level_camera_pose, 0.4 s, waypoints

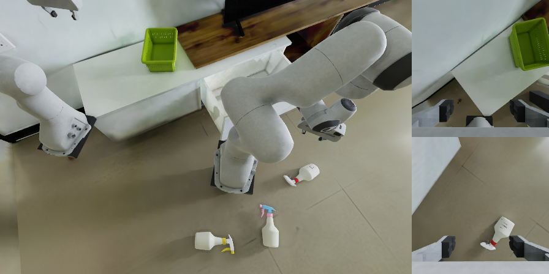R 570 916 417, -1 100 -3, 89 -1 -45, 77. L -552 467 728, 0 100 1, 98 0 -20, 78. Camera 1217, 0 91 41, 100 0 0
R643729354499600497589499455077 L362617432500600501598500480078

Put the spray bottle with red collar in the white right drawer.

R658752329500600500559500420078
